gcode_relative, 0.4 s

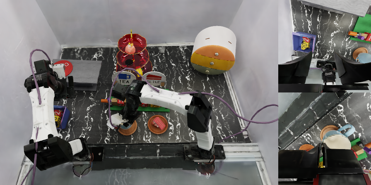R 118 65 126, -40 29 -87, 61 79 -2, 6. L 230 368 204, 45 6 -89, 14 -99 0, 66. Camera -189 3 940, 51 1 -86, -1 -100 -2

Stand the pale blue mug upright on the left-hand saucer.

T1 G91 G1 X-0.1 Y0.1 Z-6.8 A0.0 B0.0 C-0.3 S0.0
T2 G91 G1 X0.0 Y0.0 Z0.0 A0.0 B0.0 C0.0 S66.1
